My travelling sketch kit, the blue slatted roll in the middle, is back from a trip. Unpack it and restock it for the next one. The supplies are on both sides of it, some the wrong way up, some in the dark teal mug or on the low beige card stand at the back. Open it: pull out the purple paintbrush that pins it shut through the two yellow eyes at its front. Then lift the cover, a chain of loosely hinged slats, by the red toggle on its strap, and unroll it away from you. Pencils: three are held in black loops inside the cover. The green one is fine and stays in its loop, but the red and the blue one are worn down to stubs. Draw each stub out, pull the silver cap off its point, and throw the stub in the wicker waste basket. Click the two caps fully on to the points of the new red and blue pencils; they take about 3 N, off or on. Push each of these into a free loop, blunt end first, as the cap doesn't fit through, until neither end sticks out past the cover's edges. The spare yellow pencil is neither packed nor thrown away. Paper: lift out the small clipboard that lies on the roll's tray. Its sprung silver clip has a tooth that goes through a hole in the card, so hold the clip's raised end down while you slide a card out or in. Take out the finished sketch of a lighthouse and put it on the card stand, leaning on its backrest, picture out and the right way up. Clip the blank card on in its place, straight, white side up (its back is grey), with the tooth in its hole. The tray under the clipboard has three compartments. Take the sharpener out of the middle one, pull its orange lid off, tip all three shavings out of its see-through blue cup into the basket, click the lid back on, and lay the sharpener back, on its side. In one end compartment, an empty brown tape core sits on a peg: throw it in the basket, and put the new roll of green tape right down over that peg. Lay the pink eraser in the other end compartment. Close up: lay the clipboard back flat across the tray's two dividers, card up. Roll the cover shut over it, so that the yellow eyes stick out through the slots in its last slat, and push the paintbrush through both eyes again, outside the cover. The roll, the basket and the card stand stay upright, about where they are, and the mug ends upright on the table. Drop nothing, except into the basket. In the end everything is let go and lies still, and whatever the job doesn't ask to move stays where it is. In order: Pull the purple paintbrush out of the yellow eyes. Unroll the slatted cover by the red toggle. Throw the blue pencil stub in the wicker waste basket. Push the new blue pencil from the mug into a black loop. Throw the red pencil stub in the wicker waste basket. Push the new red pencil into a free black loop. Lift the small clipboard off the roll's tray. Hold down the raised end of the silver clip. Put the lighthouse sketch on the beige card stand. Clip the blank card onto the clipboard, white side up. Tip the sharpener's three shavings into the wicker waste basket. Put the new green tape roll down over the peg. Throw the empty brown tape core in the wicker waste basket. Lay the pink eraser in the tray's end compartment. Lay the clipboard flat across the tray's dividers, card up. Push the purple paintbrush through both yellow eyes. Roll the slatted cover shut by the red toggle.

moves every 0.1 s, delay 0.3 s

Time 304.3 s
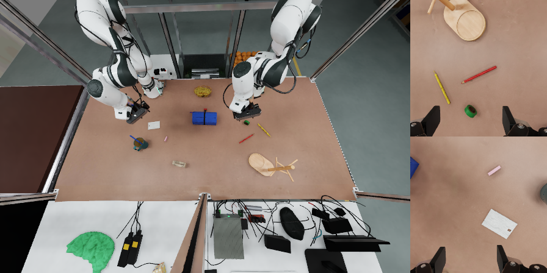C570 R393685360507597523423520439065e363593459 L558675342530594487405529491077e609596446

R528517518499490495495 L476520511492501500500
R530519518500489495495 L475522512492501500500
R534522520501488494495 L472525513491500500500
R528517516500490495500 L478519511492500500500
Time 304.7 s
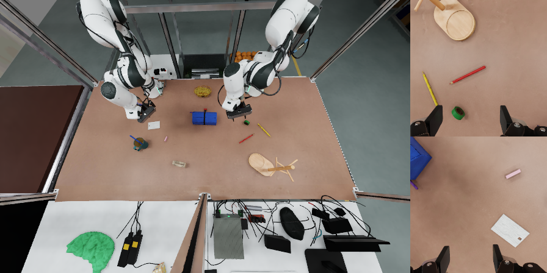C570 R401691365508597525431523432056e364593459 L550683346529594481404527490072e608596447

R530519515501490495495 L475521511492500500500
R532522515501489495495 L473522510492501500500
R536526516502487494500 L469526512491501501500
R530521512501490495500 L475521509493501501500
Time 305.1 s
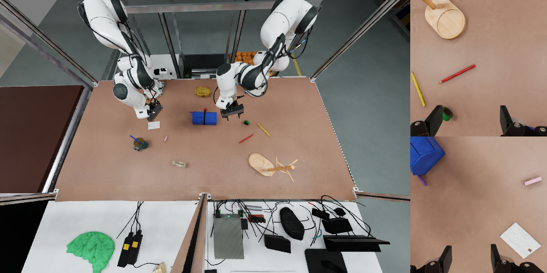C570 R408696370508596527438526426051e365593459 L543689350528593476404526489072e607596447

R531522513502490495496 L475522512493500501494
R532523513502489495500 L474522513492500501494
R536526516502488495500 L470525515491501501495
R530521513502491496500 L475520513493501501500
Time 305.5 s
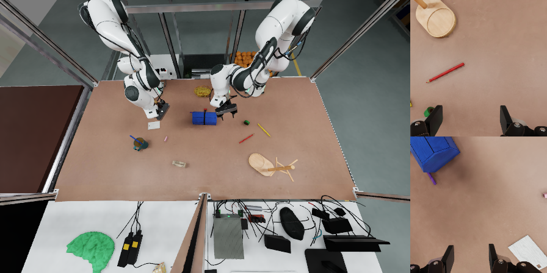C570 R417704375508595529448529420046e367593456 L535697354527591470404525488072e605597446

R532522514502491496495 L475521517493501501500
R533523514502490495495 L476521518493501502500
R537525516502489494495 L473524522492501502500
R530520512502491495500 L479519518494501502500
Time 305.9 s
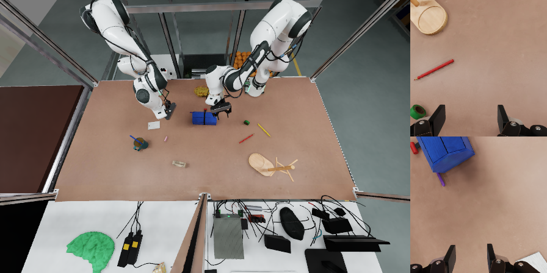C570 R425710380506594532457532416042e369594452 L527704360526590464404523487066e602598445

R531522513502491496500 L479519522495502503500
R533523514503490496500 L479519524496503504500
R538525516503489495500 L478521528496504504500
R533519512503491495500 L483516523496503503500
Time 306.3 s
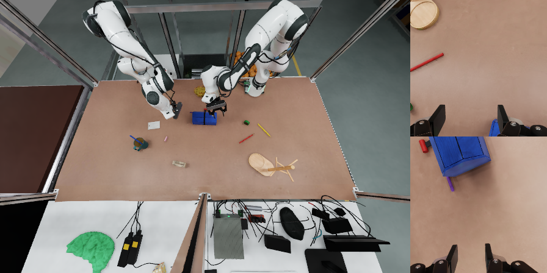C570 R433717384506594535466534413037e372595448 L521711366524588460403521487066e600598444

R535519511503491495500 L484516526496503503494
R537520510503490495500 L483516529496503504494
R541523511503489495500 L482519534496504505494
R535518509503491495500 L486515527497503504500
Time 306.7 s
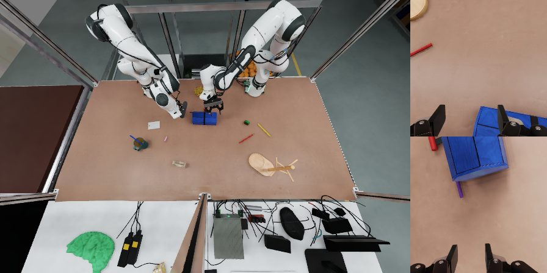C570 R441724389504593537475537411037e375597443 L515717375520588458402518490066e598599444

R536520510503491496500 L487515529497503504500
R537522510503490496500 L486516530497504504500
R540524511503489495500 L483518535497504505500
R533520508502491496500 L487515529497503504500
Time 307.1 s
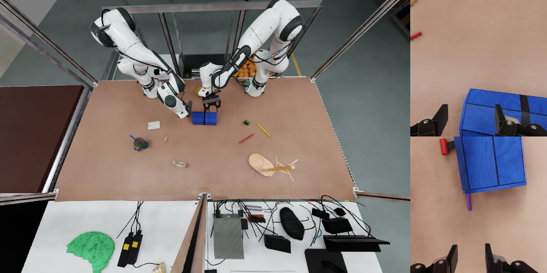C570 R449730394503592540484540410037e379600438 L511722384516588456401514493061e596599445

R523513502501493497500 L486515530497503504500
R513506497500496498500 L485516531497503504500
R508500494499497499500 L483519536497504505500
R505498493499497499500 L486515529497503504500
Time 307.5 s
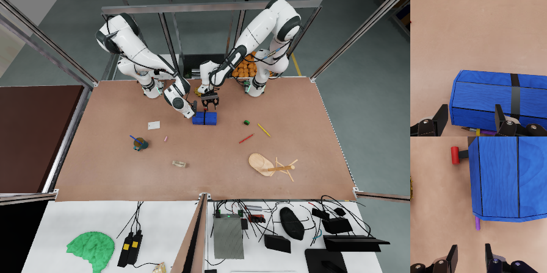C570 R458737398503590543492543410037e383603433 L507727394512588454401511496061e595600446

R505498494498497499500 L485516531498503504500
R504498495499497499500 L484517532498504504500
R503499496 L483518534497504505500
R503500498 L486516529498503504500
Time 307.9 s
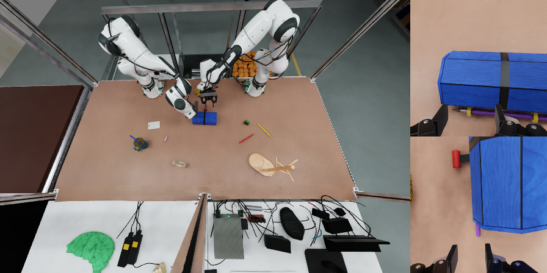C570 R459737398503590543493543410037e384605432 L504732403507587452400508499061e592601446

L487514527498503504500
L488511523498502504500
L489510520498502504500
L490508518498502503500
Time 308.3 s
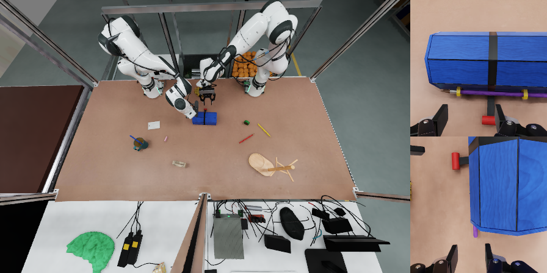C570 R459737396503591542495542410037e384605432 L500737413503587451400505502061e589602446

L491507515499502503500
L492506512499502503500
R498499501 L492505510499501503500
R498499501 L492504510498501503500
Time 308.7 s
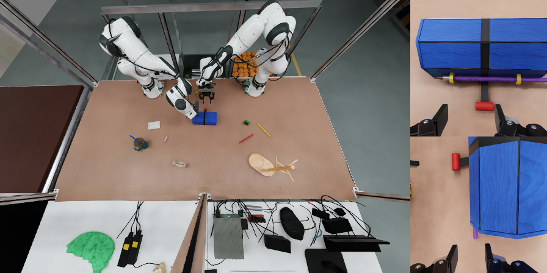C570 R460737397503590543495543410037e384605431 L498740418501587450400503504061e586603445

R498499501 L492504510498501503500
L492504511498501503500
L493503508
L494501505
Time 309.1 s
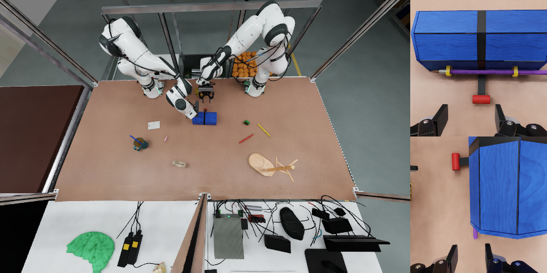C570 R460737397503590543495543410037e384605431 L497741420499586450400502505061e585604445

L495500502
L495499501
L495499500
L495499500
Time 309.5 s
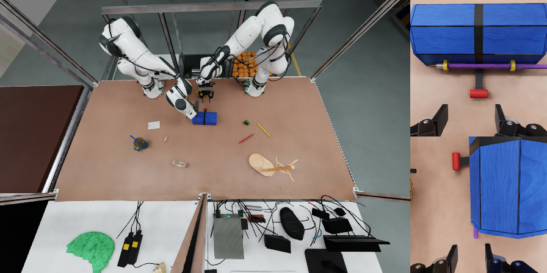C570 R460737397503590543495543410037e384605431 L496742422498586449400501505061e584604446

L495499501
L496500502
L497500501
L498500500
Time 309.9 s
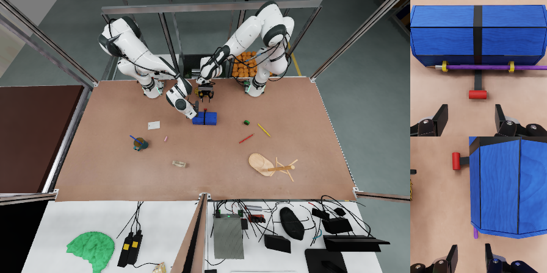C570 R460737397503590543495543410037e384605431 L496742422497586449400500506061e584604446

hold
hold
hold
hold
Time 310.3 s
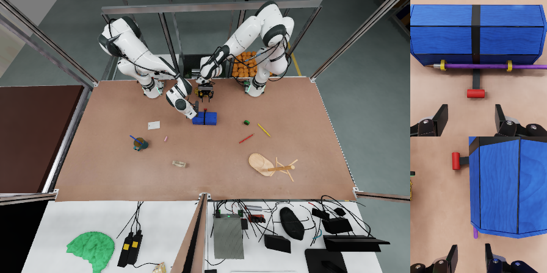C570 R460737397503590543495543410037e384605431 L495742423497586448400500506061e584604446

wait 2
R500509503499500500500 L497511495
R501520506 L493522490501500500500
R501531511 L493531484
R502539513 L495534481
R503540514 L496532483501500500500
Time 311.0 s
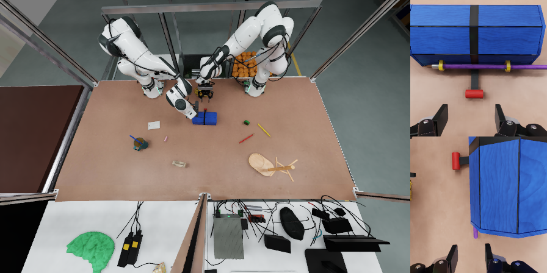C570 R459737397502590543495543410037e384605431 L494743422496585448400499506061e582606444

R504538513 L498526487
R505533510 L498519492
R505528508 L499514494
R505524506 L499509495
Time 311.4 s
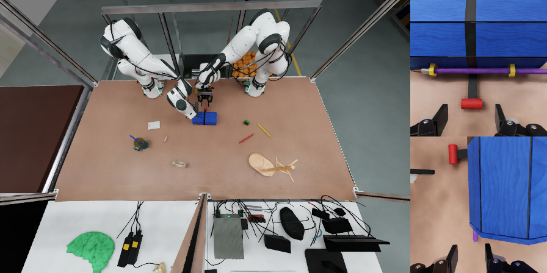C570 R458745401502590543495543410037e386607429 L494752416497585448400500506061e578610439

R504521506 L499508496501500501500
R504519505 L499507496
R504519506 L499508497
R504517505 L499506498
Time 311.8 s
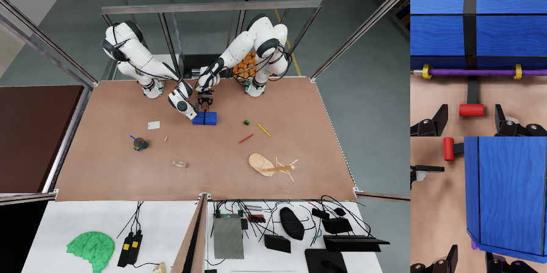C570 R459750403502590543495543410037e387608427 L494756414497585448400500506061e576613436

R504517504 L499506499
R505517504 L499506499
R505515503 L498505499
R505514503 L498504500
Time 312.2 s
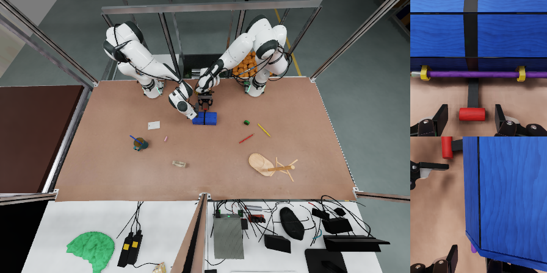C570 R458752404502590543495543410037e388609427 L494758413498585448400501506061e575614436

R504513502 L498502500
R504512502 L498501501
R504512502
R504511502
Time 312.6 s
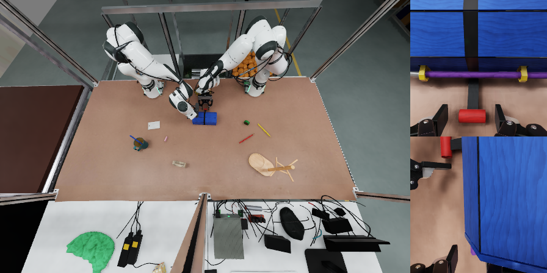C570 R458753404502590543495543410037e388609426 L494759412498585448400501506061e575615435

R504510503
R503507502
R502503501
L501498499
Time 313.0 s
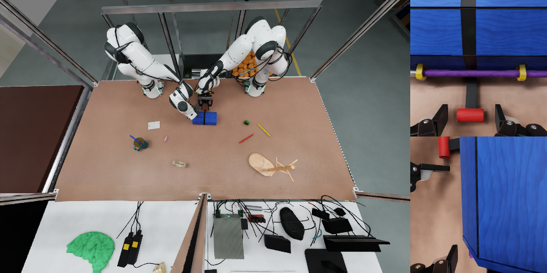C570 R459755404503591542495542410037e388610426 L494759413497586449400500506061e574615435

R501498499 L501498499
R501498499 L501498499
R500498499 L501498500
R500498499 L501498500
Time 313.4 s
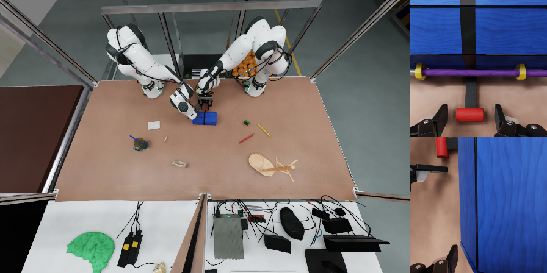C570 R459757405503591542496542409037e389611425 L494759413496586449400499506061e574615435

R500498499 L501498500
R500498499 L501498500
R500498499 L501498500
R500498499 L501498500
R500498499
R500498499
R500498499
R500498499
L502500501
R499498500501500501463 L502500501500500499460
R499499501501500501463 L502500501500500499460
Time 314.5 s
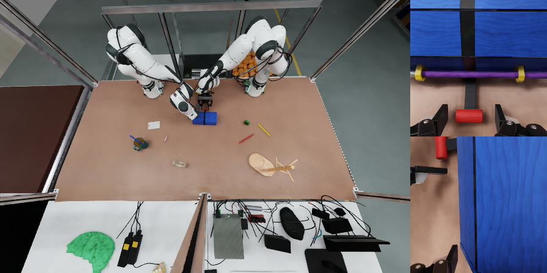C570 R460756405503591542495542409037e389611425 L494759412496586449400499506061e575615435

R499499501501500501464 L502500501500500499460
R498499501501500500481 L502500501500500499460
R499499501501499500492 L502500500500500499468
R499499501501499500492 L502500500500500499468
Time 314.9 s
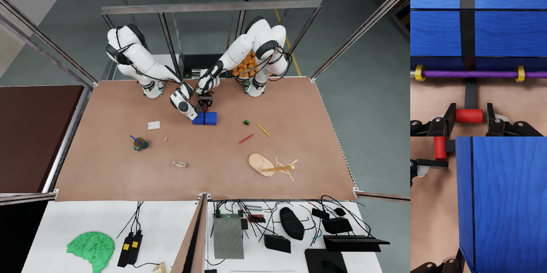C570 R460756404503591542495542409008e389611425 L494759413496586449400499506032e575615436

R499499501501499500492 L502500500500500499468
hold
hold
hold
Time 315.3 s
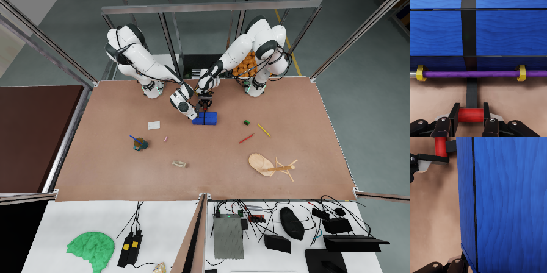C570 R460756405502591542495542410008e389611425 L494759413496586449400499506032e575615436

hold
R494499501499500499492
R489497502
R479497502
R469497503
R460496504
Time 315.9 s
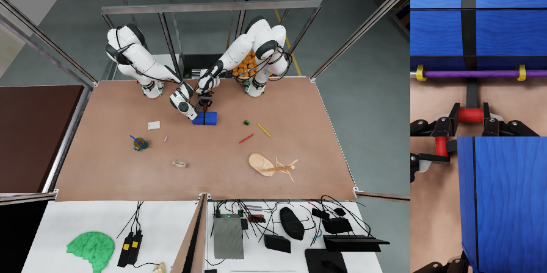C570 R459756405502590543494543410008e388610425 L494759413496586449400499506032e575615436

R455496505
R453496505498500498492
R454496506497501498492
R455496506497501497492
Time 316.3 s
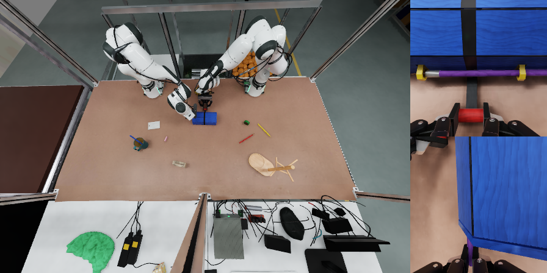C570 R451756404501590543495543410008e386608426 L494759413496586449400499506032e575615436

R457496506497501497492
R457496506497501497492
R457496505497502498492
R456497505497502498492
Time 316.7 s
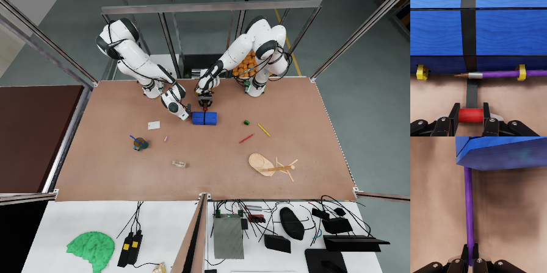C570 R438756405500590544496544410008e381605430 L494759413497586449400500506032e575614436

R456496505497501498492
R455497505498501498492
R457497504498502498492
R466498504498502497492
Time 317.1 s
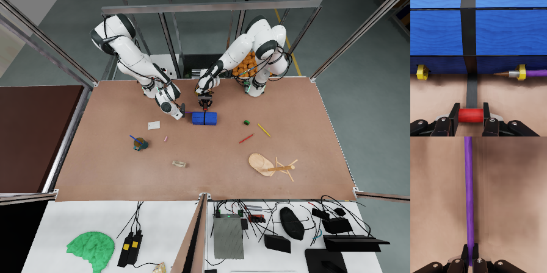C570 R425755406500590544496544410008e377602433 L494759413497586448400500506032e575614436

R472496503498502497492
R477495503497502497492
R480494503497502497492
R483493503497501497492
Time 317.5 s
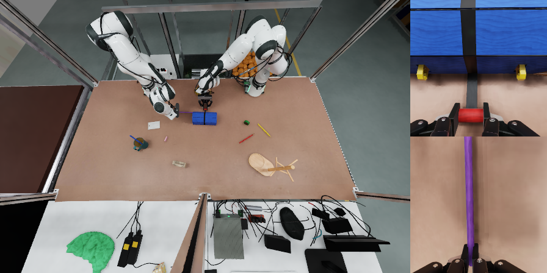C570 R415755407500590545495544411008e374600436 L494759413497586448400500506032e575614436

R485494503497501497492
R487494503497501498492
R488494503498502498492
R488494503498501498492
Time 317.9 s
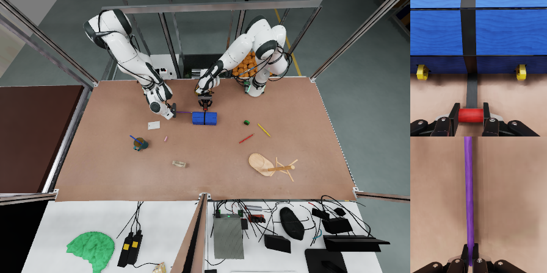C570 R409755407500590544495544410008e372599438 L494759413497586448400500506032e575614436

R488495502498501497492
R489495503498501497492
R492495503498501498492
R495495503498501498492
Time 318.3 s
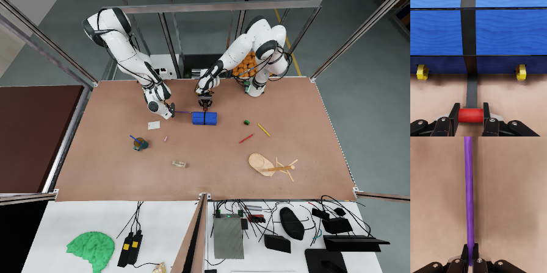C570 R406754407500590544495544410008e371598440 L494759413497586448400500506032e575614436

R497495503498501498492
R497496503498501498492
R497496503
R498496502
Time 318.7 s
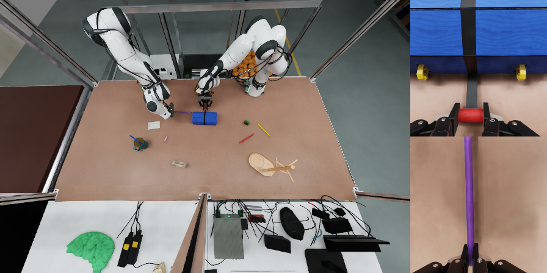C570 R405754407500590544495544410008e371597441 L494759413497586448400500506032e575614436

R499497501
hold
R502500500
R503502499
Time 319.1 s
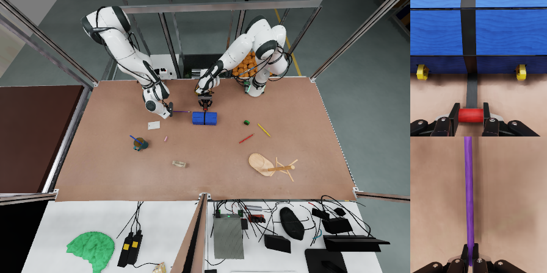C570 R404753408502590543495543410008e370597443 L494759413497586448400500506032e575614436

R503503499
R502503499
R502502500
R501502500
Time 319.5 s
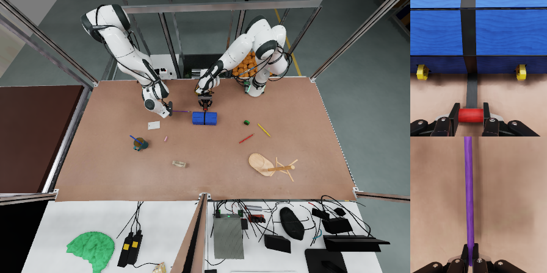C570 R404752408502591542495542409008e370596445 L494759413497586448400500506032e575614436

R501502500
R501502500
R491494501500504503492 L503492504501499500490
R481485502500508507492 L508484508501499499490
R467472503499514512492 L508472511
R456459505499517517492 L508462512
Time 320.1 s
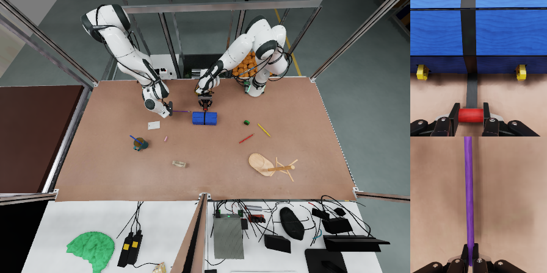C570 R404752408502591542495542409008e370596445 L494759413497586449400500506032e575614436

R458457502497518518492 L507453510
R465461499495517518492 L507448508
R473470498495514515492 L507454505
R481480498494514514492 L506454501
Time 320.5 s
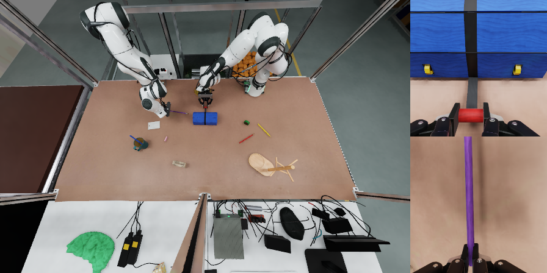C570 R397746408500590543477542412008e368594451 L495751417498587451400500504032e579610439

R487487497493515512492 L505454498
R489491497492514511492 L503457496
R493493494491514511492 L502454491
R495494491489515511492 L500453487
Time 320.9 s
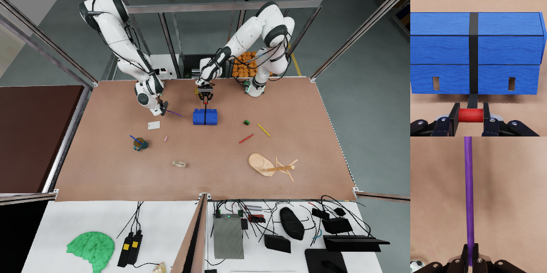C570 R394740407497592539460534415008e366593460 L495738418498587450400500504032e587603446

R496495491489514511492 L499455487
R498495490489515511492 L498455482
R500496489489515511492 L497454478
R500496488489514510492 L496457478
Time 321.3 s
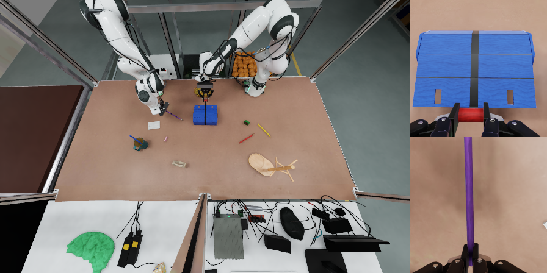C570 R396739406496594533445525420008e366593463 L495726416498587450400500504032e593599451

R501497488489515510492 L494458473
R501498489488515510492 L493458470
R501498490489514510492 L493462470
R501498491489515510492 L491464465501502499490
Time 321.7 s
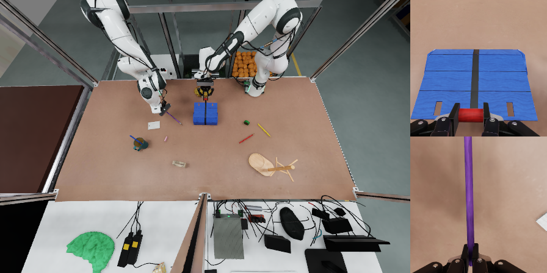C570 R399740404494596526433515428008e367593465 L496715410498586450400500504032e598596456

R502498491488516510492 L489466461
R501499491489515510492 L487469462
R508502493490514507492 L486472458
R514505495491514504492 L485474457500503500490
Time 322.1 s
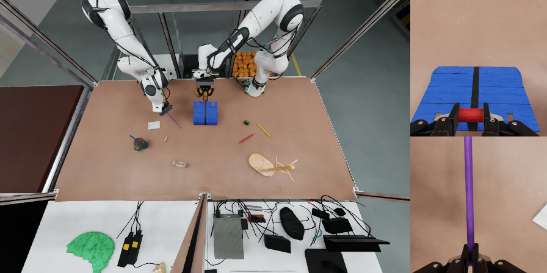C570 R403740402491598518422504438008e368593466 L495706401498586450400500504032e601596457

R519507496491515502492 L484477455500503500490
R525513503492516500492 L483482453500503500490
R532518509494516499492 L482487451
R537522515495516497492 L481491450501503500490
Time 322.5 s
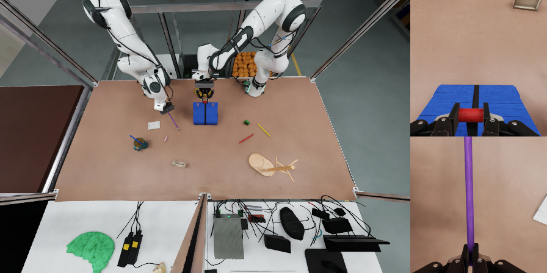C570 R408741401490599511414497450008e370593466 L495698389498586449400500504032e601596455

R542524520496517495492 L480497447
R545525522496517494492 L480501445
R544525522497517494492 L480503444
R536526517498514495492 L479508443499503501490
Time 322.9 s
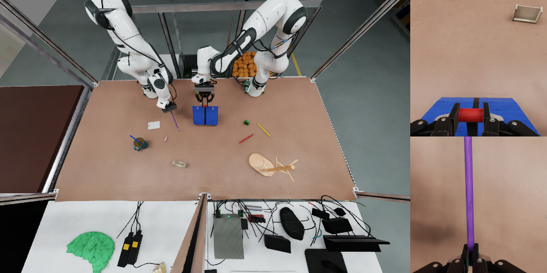C570 R417745404493600504407495464008e372593464 L494695377498586449400500504032e600597451

R528528510500510496492 L479511443498504501490
R522528505501507497492 L478513446497504501490
R516526504502505498492 L478518448497504501490
R512522503502504498492 L477522448497504501490
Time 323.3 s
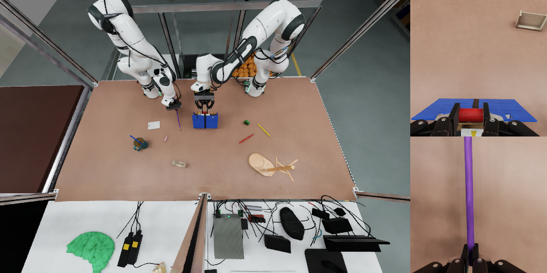C570 R427751409499600499403499477008e374594458 L494698364499587450400500502032e597600443

R511517502502502499492 L477523451497504501490
R510513501 L477526451497505501490
R509510500 L476528451497505501490
R508508499 L476527452497505501490
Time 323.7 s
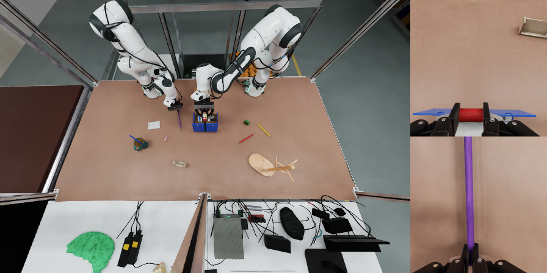C570 R428757410500600499402500480008e376596449 L494704352500587450400500502032e594604435

R508506499 L476528451497505501490
R509504499 L476529450497505501490
R509504499 L477528452497505501490
R510503499 L477530451497505501490
